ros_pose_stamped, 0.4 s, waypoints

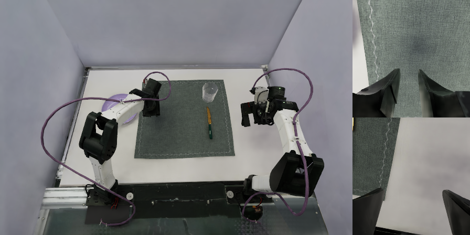R 302 -344 146, 47 10 -87, 20 -98 -1, 91. L 381 129 75, 43 -3 -90, 5 -100 6, 30. Camera -156 27 953, 51 -2 -86, -2 -100 1
right_pose: {position: {x: 0.3019, y: -0.3442, z: 0.1464}, orientation: {x: -0.963, y: -0.096, z: -0.249, w: 0.029}}
right_gripper: {position: 0.0913}
left_pose: {position: {x: 0.3809, y: 0.1287, z: 0.0749}, orientation: {x: 0.974, y: 0.030, z: 0.221, w: 0.024}}
left_gripper: {position: 0.0297}

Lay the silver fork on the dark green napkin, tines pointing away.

right_pose: {position: {x: 0.3018, y: -0.3443, z: 0.1463}, orientation: {x: -0.963, y: -0.096, z: -0.249, w: 0.029}}
left_pose: {position: {x: 0.4043, y: 0.2999, z: 0.0813}, orientation: {x: 0.977, y: -0.001, z: 0.215, w: -0.002}}
left_gripper: {position: 0.0302}
